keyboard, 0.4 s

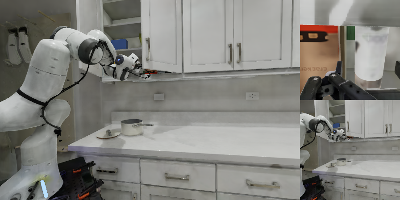R -112 -258 1146, 26 -4 96, -96 1 26, 82. Camera 342, 0 4 100, 100 2 0

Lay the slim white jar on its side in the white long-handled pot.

-
